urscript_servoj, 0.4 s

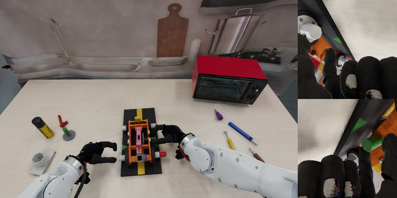R joints -52 -53 4 -72 4 -9 -26, 460 -26 46, -15 96 -25, -96 -8 26, 27, tips -7 -135 193, 1 -174 188, -4 -127 90, 6 -125 86, 10 -127 69. L joints 107 -59 -76 -99 38 -5 -2, 375 142 60, -2 -85 -53, 96 12 -24, 32, tips -28 137 190, -23 174 183, -11 134 94, -1 132 79, 10 126 67. Camera 93 -15 699, 68 1 -73, 0 -100 -2
servoj([-0.8992, -0.9198, 0.0695, -1.2530, 0.0754, -0.1506, -0.4519]) # right
rq_move(178) # right
set_thumb([-0.007, -0.135, 0.193]) # right
set_index([0.001, -0.174, 0.188]) # right
set_middle([-0.004, -0.127, 0.090]) # right
set_ring([0.006, -0.125, 0.086]) # right
set_little([0.010, -0.127, 0.069]) # right
servoj([1.8730, -1.0248, -1.3272, -1.7314, 0.6565, -0.0867, -0.0366]) # left
rq_move(166) # left
set_thumb([-0.028, 0.137, 0.190]) # left
set_index([-0.023, 0.174, 0.183]) # left
set_middle([-0.011, 0.134, 0.094]) # left
set_ring([-0.001, 0.132, 0.079]) # left
set_little([0.010, 0.126, 0.067]) # left

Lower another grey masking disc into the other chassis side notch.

servoj([-0.8926, -0.8940, 0.0727, -1.2605, 0.0826, -0.1672, -0.4404]) # right
rq_move(168) # right
set_thumb([-0.006, -0.136, 0.193]) # right
servoj([1.8172, -0.9248, -1.3401, -1.7807, 0.7556, 0.0016, -0.1392]) # left
rq_move(159) # left
set_index([-0.022, 0.173, 0.183]) # left
